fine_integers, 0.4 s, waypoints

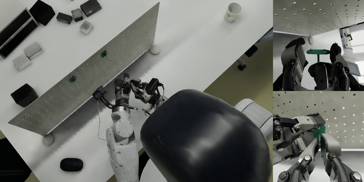R 425 -139 166, 97 21 10, 23 -94 -26, 3. L 458 -127 173, 69 -69 -19, -19 -43 88, 45. Camera 140 91 1248, 21 -20 -96, -68 -73 0
42471,-13944,16639,-18995,491,-20505,349,45764,-12736,17315,18259,3062,8872,4534

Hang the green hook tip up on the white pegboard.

42471,-13944,16639,-19013,501,-20503,0,45767,-12754,17247,18175,3101,8830,6178
